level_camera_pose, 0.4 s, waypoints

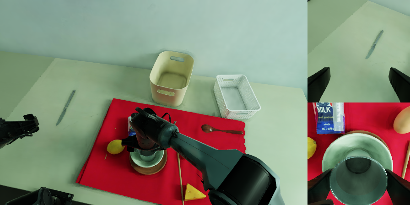R -23 608 249, 0 100 8, 100 0 5, 81. L -427 476 266, -29 67 68, 92 -1 39, 99. Camera 694, 0 80 60, 100 0 0
R494652312500600508600500505081 L393619317471567568592499539099

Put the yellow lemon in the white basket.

R494649312500600509600500508094 L393619317471566569592499539100
